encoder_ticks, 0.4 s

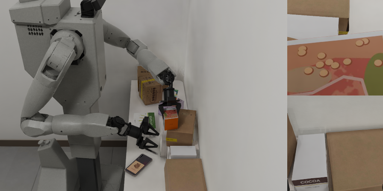R joints 31 -4 -4 126 -5 -26 0, 443 -256 273, 93 -1 -36, -1 -100 -1, 89. L joints 43 34 -66 -103 28 48 32, 507 -92 292, 10 -64 -76, -99 -16 0, 69. Camera 505 -1542 1421, -8 82 -56, 100 10 0
2402,2006,2008,3485,1989,1751,2050,89,2539,2435,1298,875,2365,2597,2411,69

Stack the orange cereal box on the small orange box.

2402,2006,2008,3485,1989,1751,2050,89,2568,2441,1304,849,2399,2630,2406,63
